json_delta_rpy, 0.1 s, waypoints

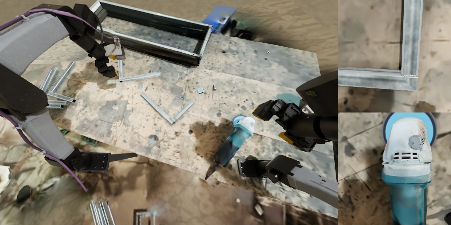R 154 -320 197, 26 -2 -97, -63 -76 -16, 92. L 457 297 116, 15 -19 -97, -96 -25 -10, 92. Camera 65 -4 549, 33 4 -94, 3 -100 -3

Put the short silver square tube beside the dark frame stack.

{"right": {"position": {"x": -0.3, "y": -0.2, "z": 0.4}, "rotation": {"roll": 0.1, "pitch": 0.3, "yaw": -0.2}, "grip": 1.00}, "left": {"position": {"x": 2.0, "y": 0.1, "z": 10.0}, "rotation": {"roll": -0.1, "pitch": -3.1, "yaw": -1.9}, "grip": 1.00}}
